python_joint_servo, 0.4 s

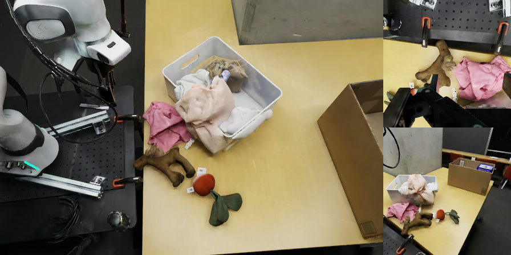R joints 2 -38 10 -152 -3 113 4, 332 40 351, -1 -15 -99, -12 98 -15, 82. Camera 530 -433 1041, 3 45 -89, 100 -7 0
arm.servo_j([0.032, -0.663, 0.173, -2.657, -0.052, 1.967, 0.073])
arm.gripper.move(0.082)

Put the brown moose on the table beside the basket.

arm.servo_j([-0.043, -0.277, 0.072, -2.608, -0.210, 2.363, -0.186])
arm.gripper.move(0.076)
